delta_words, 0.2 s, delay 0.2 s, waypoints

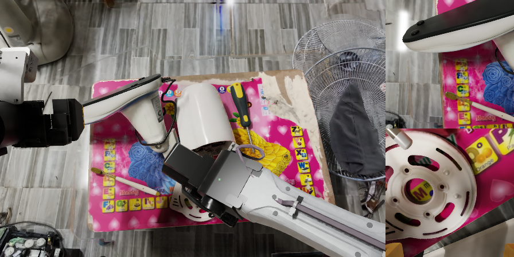R 48 642 63, 1 100 0, 84 -1 -54, 58. L -242 431 170, 0 89 46, 100 -1 2, 94. Camera 739, 0 94 33, 100 0 0

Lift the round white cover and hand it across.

R down 50 tipaway 0 open 1 L right 0
